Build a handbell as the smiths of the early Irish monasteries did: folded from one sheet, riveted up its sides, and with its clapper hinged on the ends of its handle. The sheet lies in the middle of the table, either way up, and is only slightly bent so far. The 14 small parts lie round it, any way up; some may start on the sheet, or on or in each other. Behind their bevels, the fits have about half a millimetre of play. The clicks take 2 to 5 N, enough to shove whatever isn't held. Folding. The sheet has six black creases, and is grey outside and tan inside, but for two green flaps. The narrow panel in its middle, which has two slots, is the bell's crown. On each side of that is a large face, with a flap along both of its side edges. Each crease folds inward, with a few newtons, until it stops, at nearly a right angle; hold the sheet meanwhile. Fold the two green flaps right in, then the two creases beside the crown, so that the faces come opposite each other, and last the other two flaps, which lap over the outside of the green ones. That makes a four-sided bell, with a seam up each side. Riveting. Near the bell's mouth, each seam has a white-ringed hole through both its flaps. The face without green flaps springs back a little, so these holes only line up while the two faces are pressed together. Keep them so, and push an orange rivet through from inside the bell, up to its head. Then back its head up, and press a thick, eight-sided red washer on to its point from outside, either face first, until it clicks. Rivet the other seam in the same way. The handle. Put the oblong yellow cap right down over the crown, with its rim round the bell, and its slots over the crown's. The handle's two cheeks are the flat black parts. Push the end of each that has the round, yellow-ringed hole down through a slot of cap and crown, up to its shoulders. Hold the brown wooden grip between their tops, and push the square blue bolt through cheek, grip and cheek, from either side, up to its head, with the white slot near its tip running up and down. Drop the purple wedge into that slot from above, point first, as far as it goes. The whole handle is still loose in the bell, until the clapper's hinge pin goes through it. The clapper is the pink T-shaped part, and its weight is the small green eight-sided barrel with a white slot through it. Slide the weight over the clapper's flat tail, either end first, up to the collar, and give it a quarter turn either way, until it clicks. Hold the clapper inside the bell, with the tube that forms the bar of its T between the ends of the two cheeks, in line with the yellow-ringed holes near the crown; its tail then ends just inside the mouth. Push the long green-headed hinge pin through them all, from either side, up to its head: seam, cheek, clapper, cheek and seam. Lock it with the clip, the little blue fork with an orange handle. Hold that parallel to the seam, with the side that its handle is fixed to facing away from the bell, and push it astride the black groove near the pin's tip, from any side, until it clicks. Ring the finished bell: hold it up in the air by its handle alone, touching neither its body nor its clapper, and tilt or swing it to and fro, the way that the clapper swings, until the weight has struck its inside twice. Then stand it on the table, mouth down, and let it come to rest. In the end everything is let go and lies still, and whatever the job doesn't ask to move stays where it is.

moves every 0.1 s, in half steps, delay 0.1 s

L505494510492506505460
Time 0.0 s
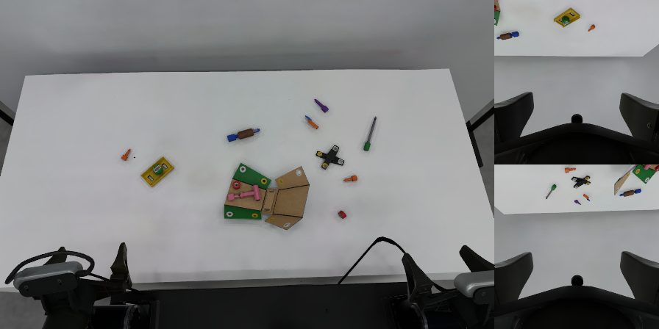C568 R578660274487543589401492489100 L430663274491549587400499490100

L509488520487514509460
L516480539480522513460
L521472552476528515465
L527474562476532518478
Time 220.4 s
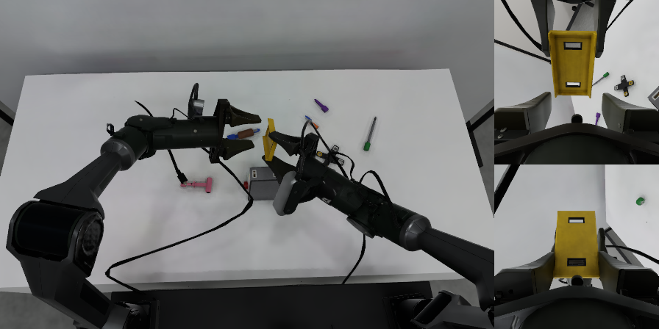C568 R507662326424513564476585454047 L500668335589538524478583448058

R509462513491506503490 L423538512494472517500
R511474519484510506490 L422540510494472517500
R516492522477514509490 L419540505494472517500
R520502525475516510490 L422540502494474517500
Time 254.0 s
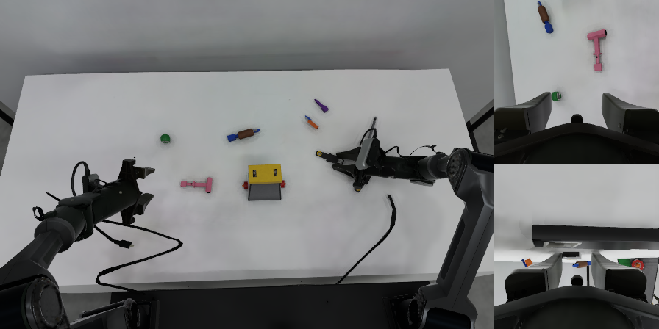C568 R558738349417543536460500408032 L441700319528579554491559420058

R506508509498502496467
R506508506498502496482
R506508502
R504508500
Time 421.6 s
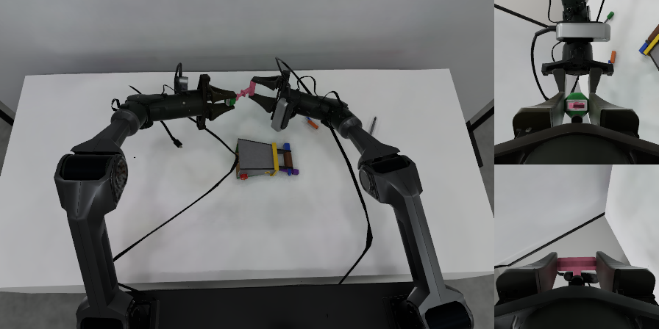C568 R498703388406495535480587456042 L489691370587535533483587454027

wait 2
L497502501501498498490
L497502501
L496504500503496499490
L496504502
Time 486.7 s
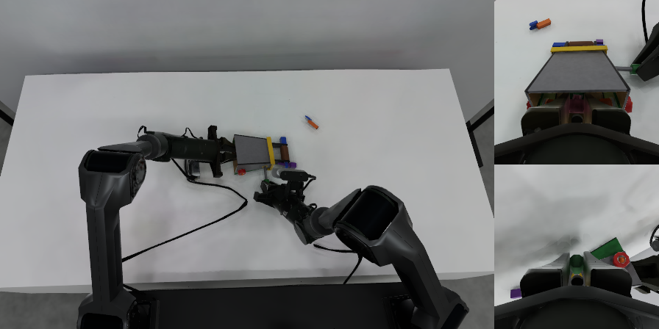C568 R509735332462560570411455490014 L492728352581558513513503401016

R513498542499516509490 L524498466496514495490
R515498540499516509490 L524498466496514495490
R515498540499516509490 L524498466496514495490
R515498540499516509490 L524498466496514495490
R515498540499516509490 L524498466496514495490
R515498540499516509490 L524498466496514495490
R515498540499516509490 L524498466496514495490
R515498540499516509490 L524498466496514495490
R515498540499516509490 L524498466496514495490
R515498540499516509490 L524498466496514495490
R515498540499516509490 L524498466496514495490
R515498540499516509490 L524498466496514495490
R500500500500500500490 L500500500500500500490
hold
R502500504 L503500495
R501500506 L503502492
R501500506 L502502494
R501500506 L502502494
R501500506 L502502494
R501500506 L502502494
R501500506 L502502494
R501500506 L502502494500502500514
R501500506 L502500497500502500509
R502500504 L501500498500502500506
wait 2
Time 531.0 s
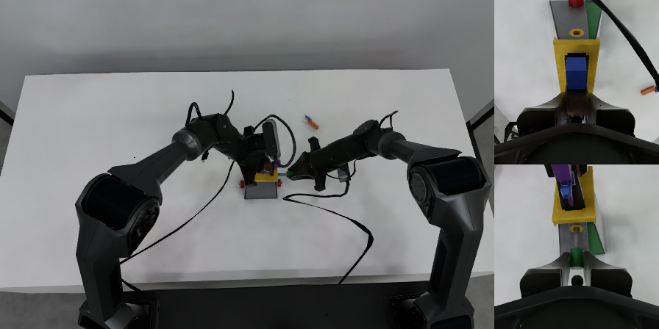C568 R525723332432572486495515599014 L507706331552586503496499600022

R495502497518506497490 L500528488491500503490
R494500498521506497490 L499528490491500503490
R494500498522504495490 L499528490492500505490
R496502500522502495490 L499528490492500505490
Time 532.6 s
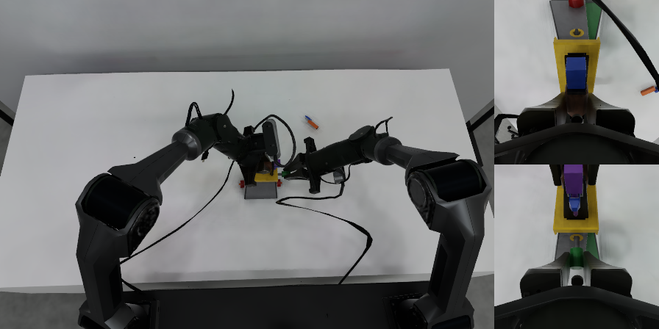C568 R522722332432573493495505600014 L507706331552586503496499600022

R508504498480502501490 L500526488492500505490
R506504499478502500490 L500528488492500505490
R504504498491504499490 L499528490492500505490
R500502496502506497490 L499528490492500505490
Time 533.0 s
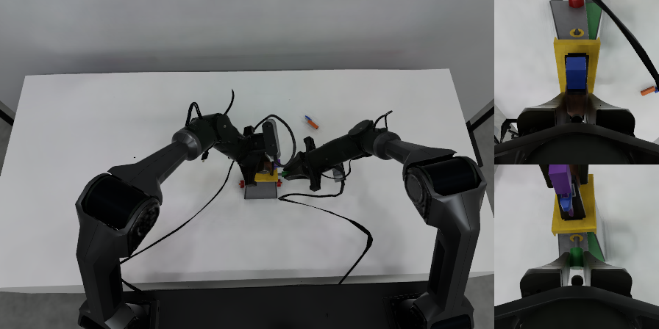C568 R522722332431571485495515599014 L507706331552586503496499600022

R502504497512506496490 L500528488492500505490
R501504498518506495490 L500526488492500505490
R501504498522506495490 L500526488492500505490
R501504498522504495490 L500528488492500505490
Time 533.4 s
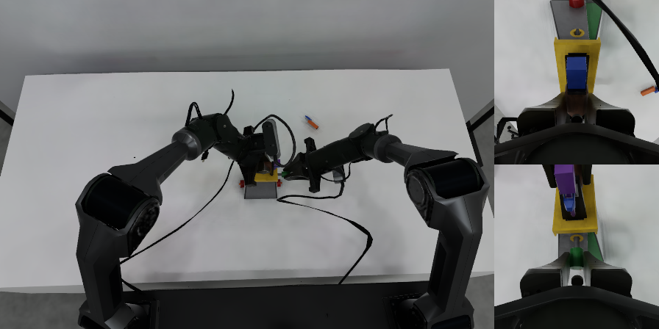C568 R522722332432573492497508600014 L507706331551586503496499600022

R500504500523504494490 L500526488493500503490
R500502500522502492490 L500526488492500505490
R500504500522500492490 L500528488492500505490
R504502500523498494490 L500528488491500503490
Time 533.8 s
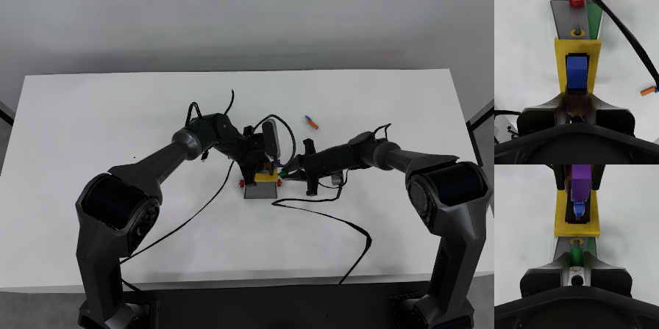C568 R521722332432574500498498600014 L507706331551586503496499600022

R509504501516496494490 L500528488491500503490
R511504502508496495490 L500526488492500505490
R512504500496496495490 L500528488492500505490
R512504500489498498490 L500528488491500503490
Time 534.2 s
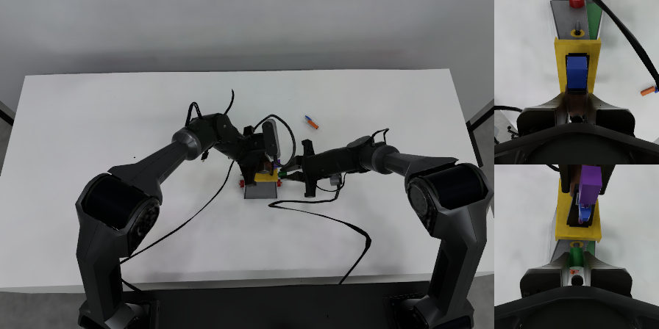C568 R520722332433574504497492600014 L507706331551586503496499600022

R512504500482498498490 L500526488493500503490
R513504499481500497490 L500526488492500505490
R516504498488500497490 L500528488492500505490
R517504499492500497490 L500528488492500505490
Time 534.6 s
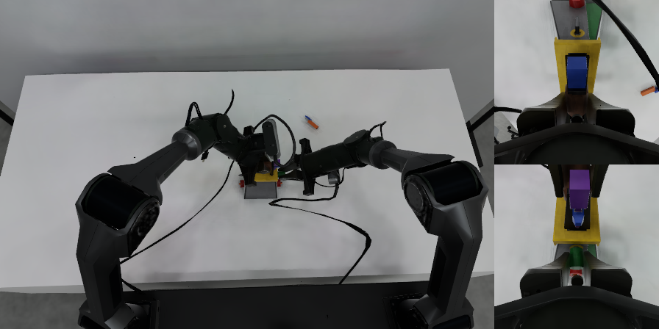C568 R519722332432574497497501600014 L507706331551586503496499600022

R517504499 L500528488492500505490
R517504499 L500526488492500505490
R517504499 L500526488493500503490
R517504499 L500528488491500503490
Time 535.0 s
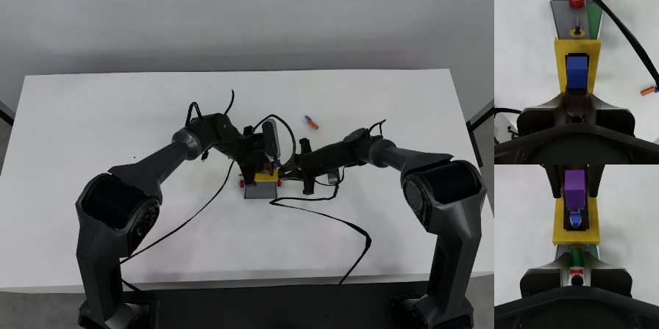C568 R519722332432573496497503600014 L507706331551586503496499600022

R516504498 L500528488492500505490
R513502499 L500528488492500505490
R508502498 L500526488492500505490
R506502499 L500528488492500505490
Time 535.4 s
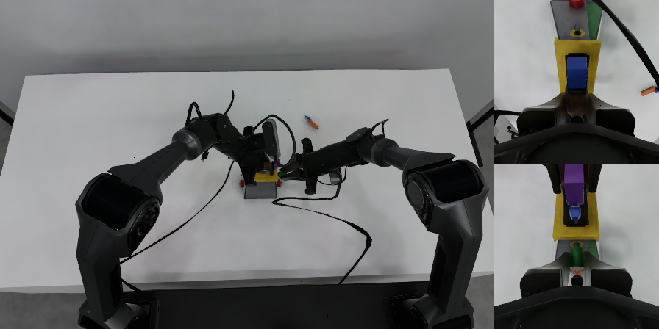C568 R520722332432573495496503600014 L507706331551586503496499600022

R504502500 L500528488493500503490
R503502499 L500526488493500503490
L500528488492500505490
L499528487491502503490
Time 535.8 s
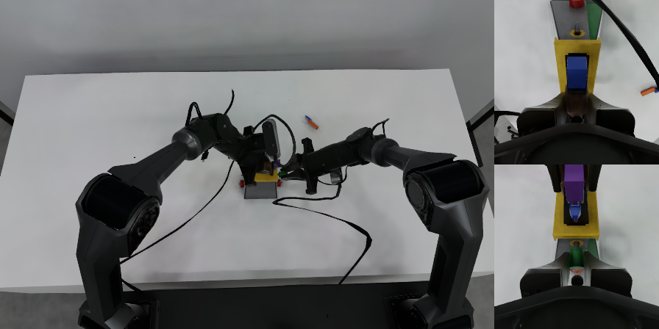C568 R520722332432574495496503600014 L507706331551586503496499600022

L499528487491502503490
L500526488493500503490
R500502500496500500490 L500528488492500505490
R497502501488500500490 L499528490492500505490
R496502500484500502490 L499528487492500505490
R493502500483500504490 L500528488493500503490
R490502501496502502490 L500528488492500505490
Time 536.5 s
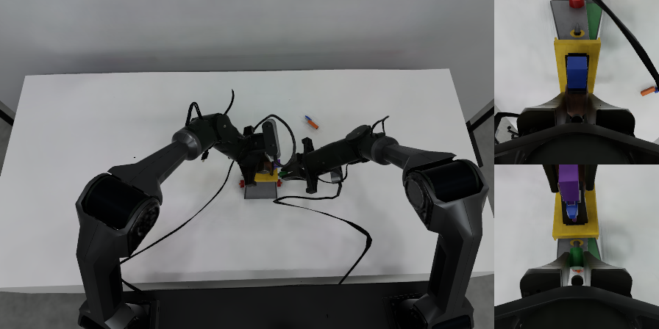C568 R520722332433573491497509600014 L507706331551586503496499600022

R488500500507502500490 L500528488492502505490
R488500500514502500490 L499528487492502505490
R489500502520502499490 L500528488493500503490
R487502501521500497490 L500526488493500503490
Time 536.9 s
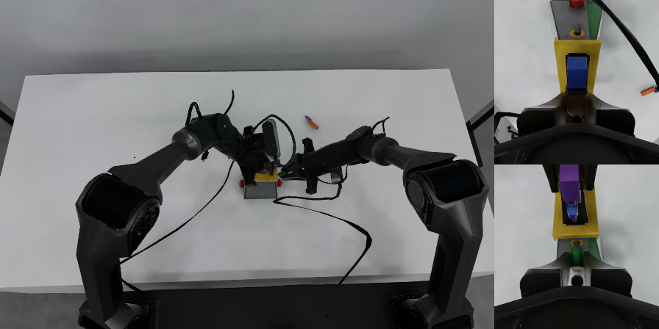C568 R521722332433574494498505600014 L507706331551586503496499600022

R487502501521500497490 L500528488492500505490
R486502503513498499490 L499528487491502503490
R484502502504496500490 L499528487492502505490
R486502500493498503490 L500526488493500503490
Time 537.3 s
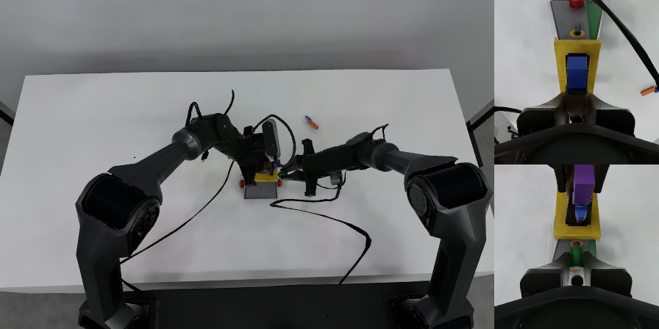C568 R520722332434575501498497600014 L507706331551586503496499600022

R486502503486498503490 L499528490492500505490
R481498500488498504490 L500528488492500505490
R479496496490498505490 L499528487492500505490
R478496493494498506490 L500526488492500505490
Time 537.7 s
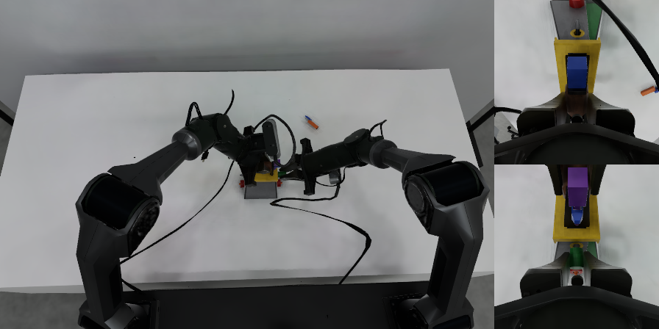C568 R519722332434575497497501600014 L507706331551586503496499600022

R480496494497498505490 L500526488492500505490
R482496495497498505490 L500528488492500505490
R482496495497498505490 L500528488493500503490
R482496495497498505490 L500526488493500503490
R482496495497498505490 L500526488492500505490
R482496495 L499528487491502503490
R483496496 L499528487491502503490
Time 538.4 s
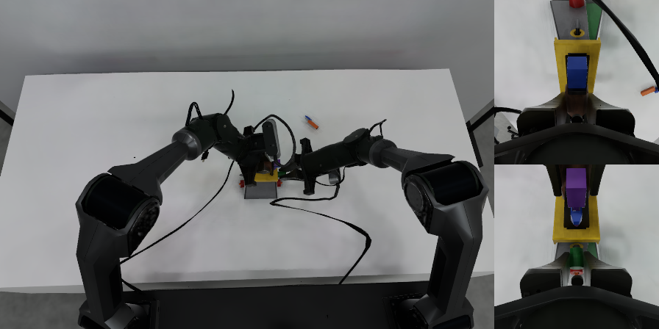C568 R519722332433574496497502600014 L507706331551586503496499600022

R484496495 L500526488492500505490
R486496496 L500528488492500505490
R486496496 L500528488492500505490
R486496496 L500526488493500503490
R489496495 L500526488493500503490
R489496495 L500528488492500505490
R491496496 L499528487492502505490
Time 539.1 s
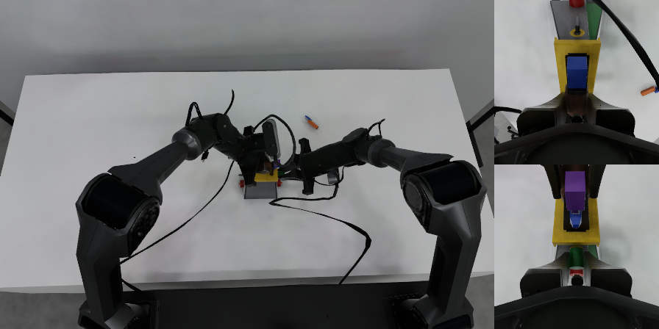C568 R518722332433574496497503600014 L507706331551586503496499600022

R491496496 L499528487491502503490
R491496496 L500526488492500505490
R491496496 L500526488492500505490
R491496496 L500528488492500505490
R491496496 L500528488493500503490
R491498496 L500526488493500503490
R491498496 L500526488492500505490
R491496496 L499528487491500503490
R491496496 L499528487491500503490
R491496496 L500526488492500505490
R498500499500500500490 L499516494494500501490
R503504502501502498490 L498504499497500498490
R501504503501502498514 L498496503498500496490
R501504503501500498512 L497490508500498496490
R503504502501500498509 L498490506
R511498512 L498492506
R526484512 L498492506
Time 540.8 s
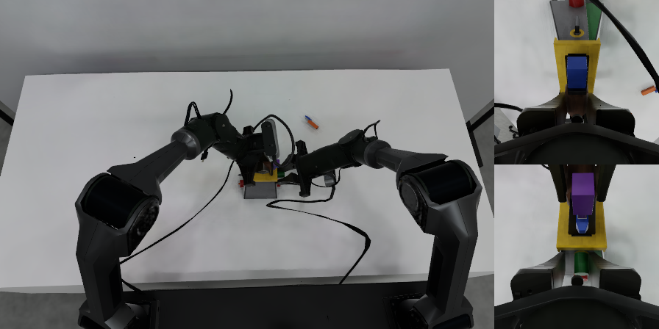C568 R516723330433574494496504600025 L507706331552585503496499600022

R537472512 L498492506
R546464510 L498492506
R553460510 L498492506
R554460520513502494500 L500492504499498497517
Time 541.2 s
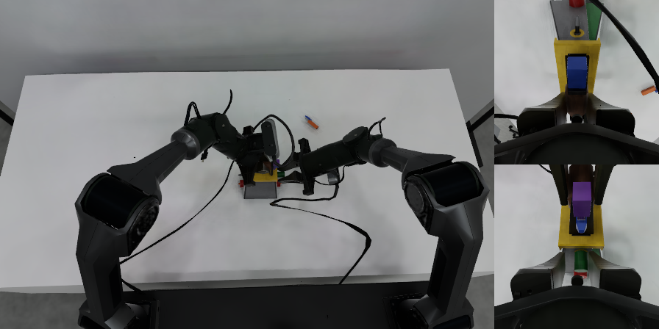C568 R519720331432573494495504600025 L507706331552585503496499600022

R552458531522502488500 L501492503499498497517
R554450542532500483500 L501492503501500498513
R562442552542500479500 L506486506
R555456547535502482500 L507484507
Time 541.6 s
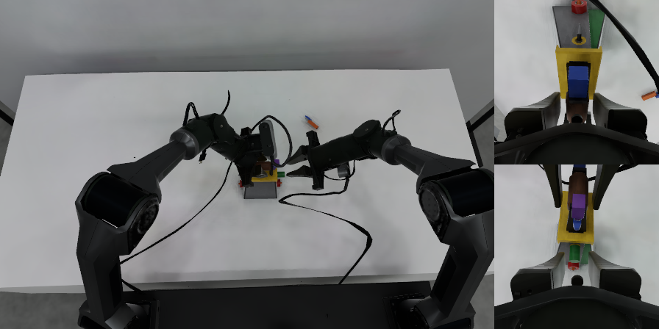C568 R524712333435576499493495600025 L506708330552586502495501600037

R559448552538504482500 L498460506
R563438557542504479500 L488438504
R572422563551506476500 L480422506
R575414568554506475500 L475418505
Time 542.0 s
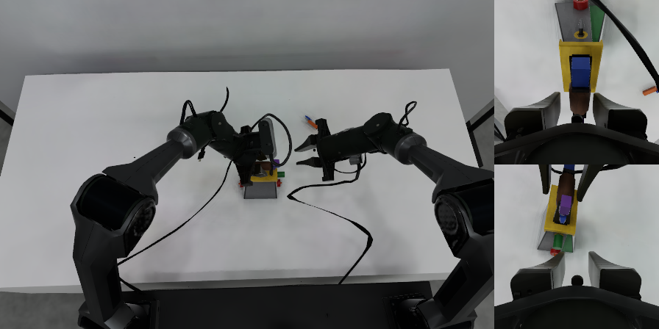C568 R529704339441580512489478597025 L505703330552585501497501600037

R575412565553508477500 L478440500508502503540
R574414559550508478500 L484462495513506509540
R563430550541508481500 L492480495513506509540
R559436545537508483500 L486484484520512513527
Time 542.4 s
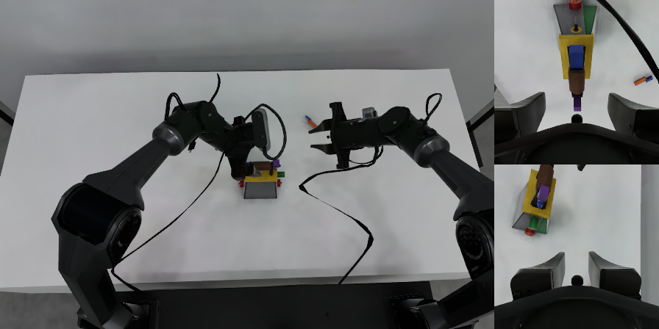C568 R537692345449581530486458590025 L501694330551586504498497600078

R557434544536508485500 L482482476528516516514
R547448537529508488500 L476476475536522518500
R540462530523506491500 L476472478540524519500
R531476525516506494500 L477472480540526519500
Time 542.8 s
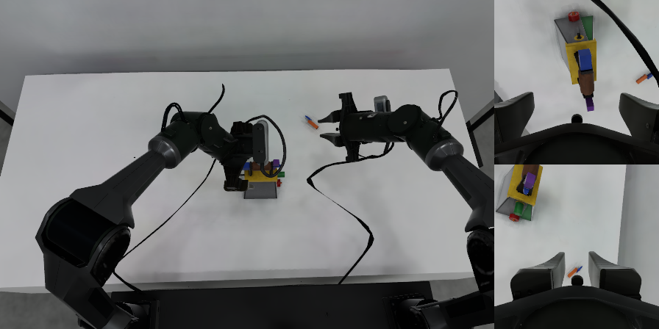C568 R541685348454579540484449584025 L498691325544589510509485598098

R530480524513506494500 L476472482540526519500
R530480524513506494500 L478474483541528517500
R528480523513506494500 L478474483541528517500
R523482520512506496500 L481476485541530517500
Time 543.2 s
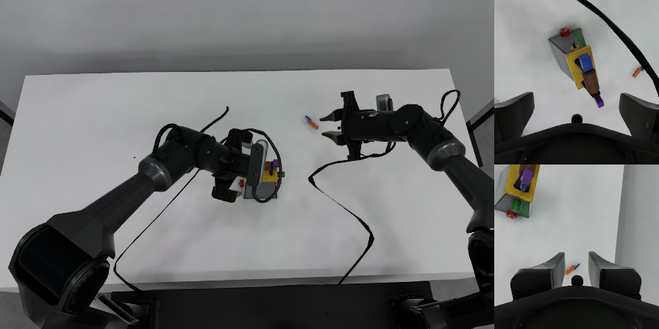C568 R542684349455579542484447583025 L493687321537590521526468591098

R513488513508504498500 L483476486540530519500
R506494506 L487482487538530519500
L489486488538532519500
L490494489534532522500
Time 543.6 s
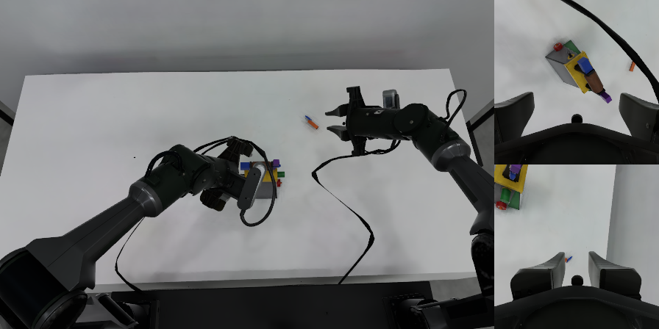C568 R545682351457578546485443581025 L490684318531589532546456577098

L494498491531532522500
L499508494529532526500
L504516498526530526500
L509524501524530530500
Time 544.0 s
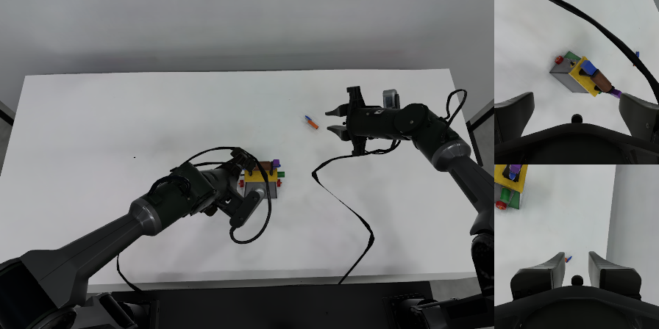C568 R545682351457578546485443581025 L488686316524588541568455558098

L509530504522528533500
L515540507521528535500
L518544509518526535500
L520548513518524538500
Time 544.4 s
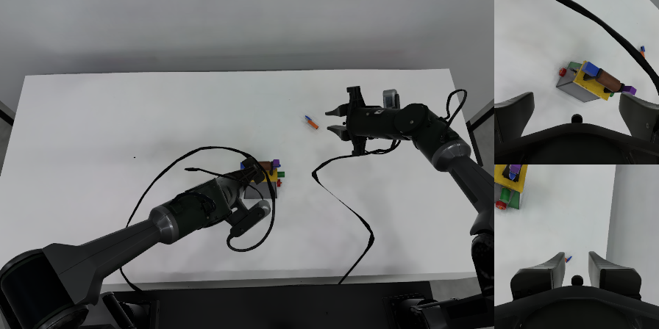C568 R545682351457578546485443581025 L489690317515587547582462544098

L522550514518524538500
L529548518521524537500
L536542521523524534500
L545542522525526531500
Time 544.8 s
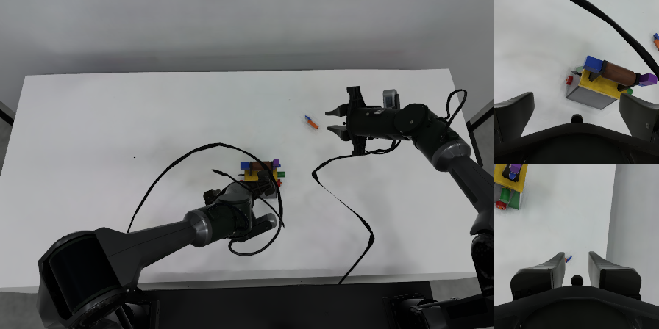C568 R545682351457578546485443581025 L493699318503585553594479528098

L550542522527528529500
L551544524527528525500
L548542521524526518500
L543536518520522513500
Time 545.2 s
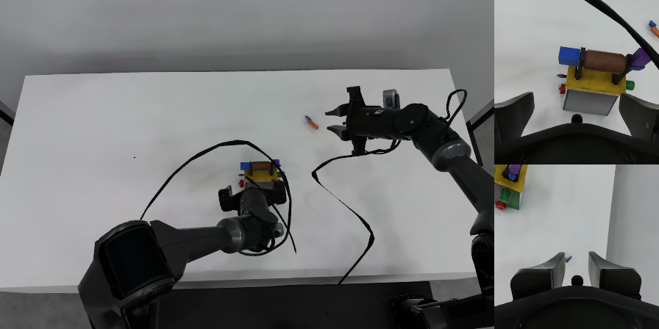C568 R545682351457577546485443581025 L499708321498578563599493512098

L534522514515516507500
L524518515511508502500
L516516515507504500500
L512518515
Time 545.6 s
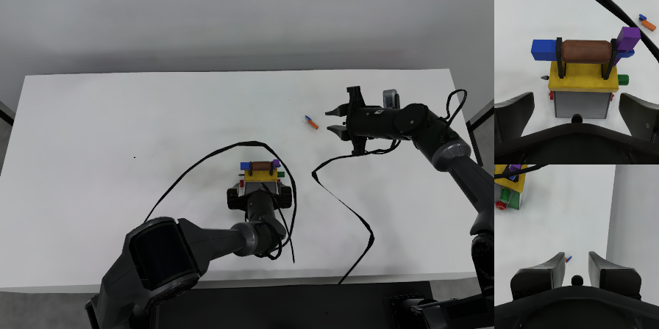C568 R545682351457577546485443581025 L503714323499574568600498504098

L510516514
L510512514
L510512514
L510512514
